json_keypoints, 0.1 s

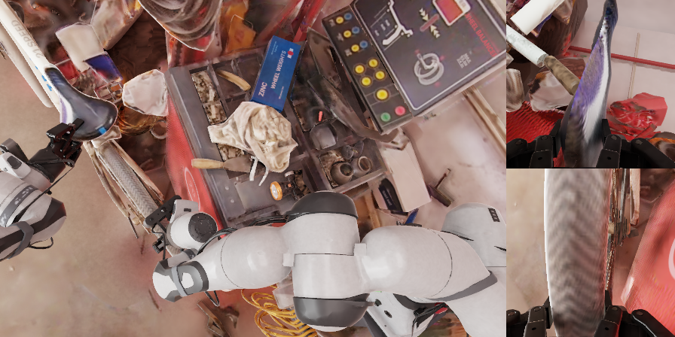R 402 69 -229, 21 16 -96, 29 -95 -9, 52. L 741 177 -29, 61 -78 -17, 26 -1 97, 44. Camera 209 153 929, 23 -35 -91, -45 -86 22
{"right": {"points": [376.7, 50.0, -113.2, 392.0, 103.0, -225.7, 412.4, 34.5, -232.2]}, "left": {"points": [668.0, 269.9, -8.3, 749.2, 176.4, 2.5, 732.6, 177.0, -59.8]}}

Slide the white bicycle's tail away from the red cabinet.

{"right": {"points": [386.7, 55.9, -89.2, 412.7, 91.1, -202.0, 421.2, 61.0, -205.1]}, "left": {"points": [683.6, 270.7, 15.4, 759.7, 177.4, 9.2, 754.2, 177.4, -13.8]}}
